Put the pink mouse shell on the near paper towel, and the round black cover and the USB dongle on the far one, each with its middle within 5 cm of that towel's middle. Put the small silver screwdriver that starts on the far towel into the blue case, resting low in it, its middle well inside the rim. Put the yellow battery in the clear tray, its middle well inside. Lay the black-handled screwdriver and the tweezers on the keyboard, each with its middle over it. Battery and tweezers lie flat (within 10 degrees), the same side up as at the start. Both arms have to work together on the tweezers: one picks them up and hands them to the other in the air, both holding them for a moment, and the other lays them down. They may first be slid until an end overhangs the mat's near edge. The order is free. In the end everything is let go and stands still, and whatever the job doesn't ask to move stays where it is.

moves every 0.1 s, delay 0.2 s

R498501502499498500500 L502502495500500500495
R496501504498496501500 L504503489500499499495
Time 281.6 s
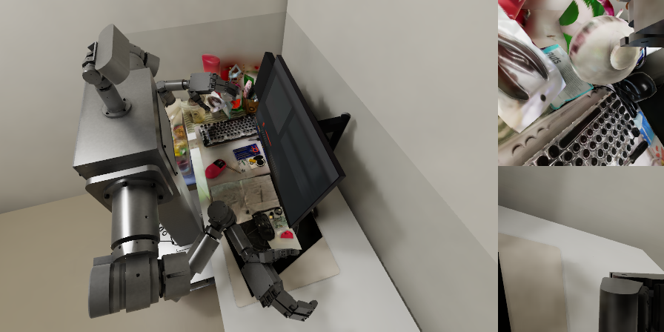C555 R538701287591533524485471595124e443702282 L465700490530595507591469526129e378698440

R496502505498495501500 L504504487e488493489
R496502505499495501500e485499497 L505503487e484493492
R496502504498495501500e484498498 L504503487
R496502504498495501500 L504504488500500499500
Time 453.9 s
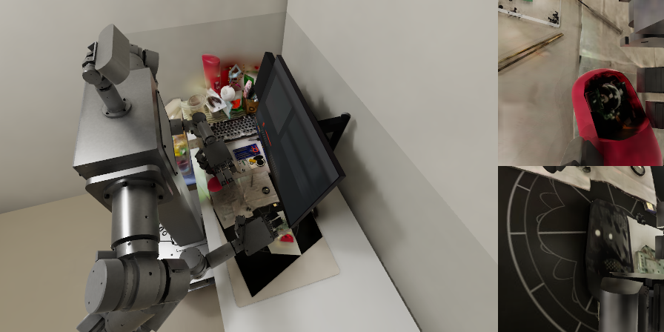C555 R510728340492583555401490502085e418693248 L472725391493600495578502437048e385697440

L505500487500503500500
L503500491
L503499491500502500500
L503500488500504500500
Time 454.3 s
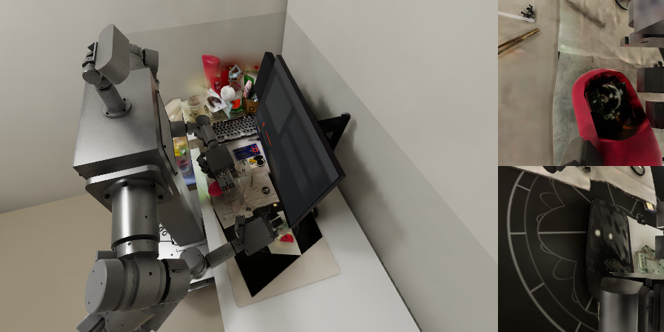C555 R510728340492583555401490502085e418693248 L474725386493600495575502434048e389696439

L504500487500504500500
L505500487500503500500
L505500486500503500500
L505500486500503500500
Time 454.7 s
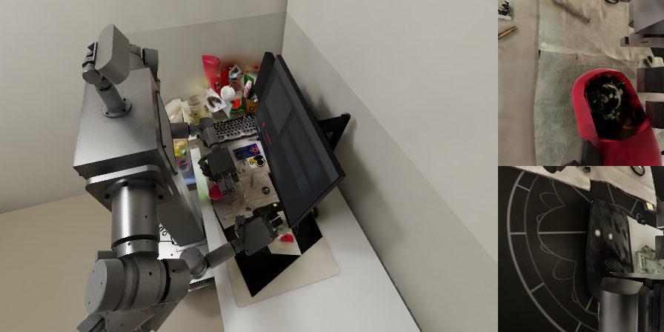C555 R510728340492583555401490502085e418693248 L475725381492600496572502430048e392696437

L504500487500503500500
L503505490500503500500
L503510493
L502512494500501500500
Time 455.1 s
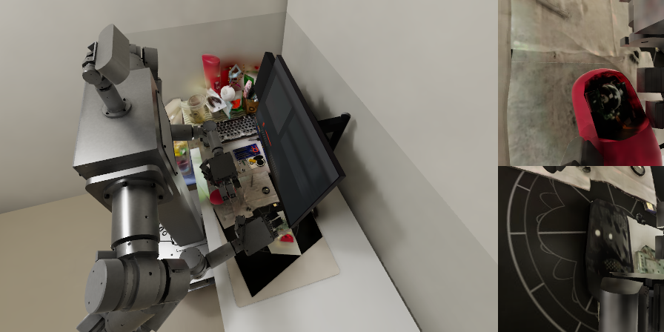C555 R510728340492583555401490502085e418693248 L477726376492600496569502428048e396695436

L502512494500502500500
L502508495
L501509498
L500512500
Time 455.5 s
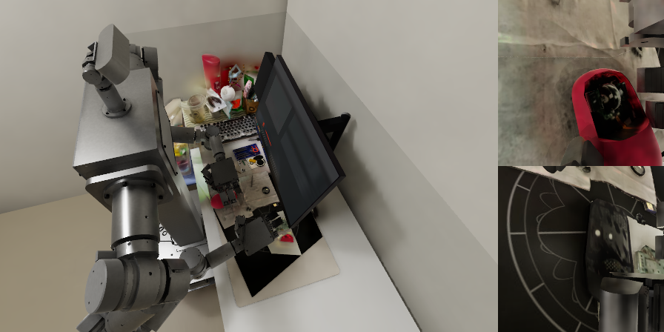C555 R510728340492583555401490502085e418693248 L477731373492600496566502425048e399695435

L500507500500500500530
L500502500500500500530
L500500500500500500512
hold
